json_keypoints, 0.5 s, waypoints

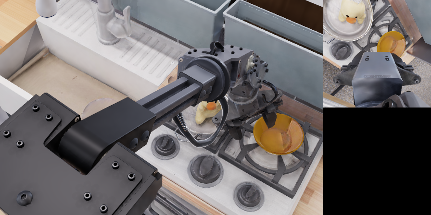R 305 -38 102, 24 -20 -95, 74 -59 31, 41. Camera -24 -111 602, 46 33 -83, 58 -81 0
{"arm": {"points": [276.1, -14.7, 215.8, 282.5, -19.9, 92.3, 328.0, -56.2, 111.3]}}

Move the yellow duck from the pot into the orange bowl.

{"arm": {"points": [332.2, 43.7, 232.6, 304.7, 68.1, 112.3, 360.7, 17.3, 112.9]}}
